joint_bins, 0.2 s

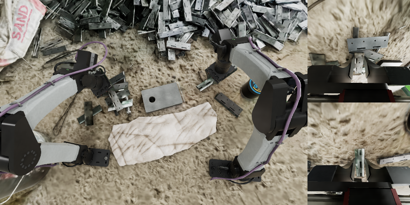R joints 14 121 90 -56 13 65, 389 -225 24, 11 -21 -97, -79 -61 4, 31. L joints -6 90 50 -32 1 -43, 296 249 34, 32 -5 -95, 56 -80 24, 32. Camera 57 -3 716, 28 6 -96, 8 -100 -4

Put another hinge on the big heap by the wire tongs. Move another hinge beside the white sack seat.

129 120 138 113 129 117 0 128 121 140 102 129 139 0
